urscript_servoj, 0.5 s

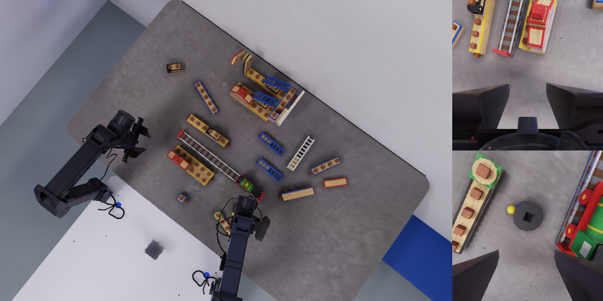R joints 22 90 64 -56 6 98, 284 -200 88, 14 -2 -99, 96 25 13, 68. L joints 0 75 65 -63 18 -102, 273 257 169, 27 -31 -91, -95 -23 -20, 44. Camera 296 -116 1526, 10 9 -99, 61 -79 -1
servoj([0.3793, 1.5767, 1.1188, -0.9700, 0.0978, 1.7095]) # right
rq_move(58) # right
servoj([0.0047, 1.3009, 1.1277, -1.1002, 0.3194, -1.7801]) # left
rq_move(126) # left

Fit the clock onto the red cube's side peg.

servoj([0.4916, 1.7405, 1.2018, -1.0123, 0.1814, 1.7231]) # right
rq_move(62) # right
servoj([0.1457, 1.1902, 1.0676, -1.0590, 0.3249, -1.7193]) # left
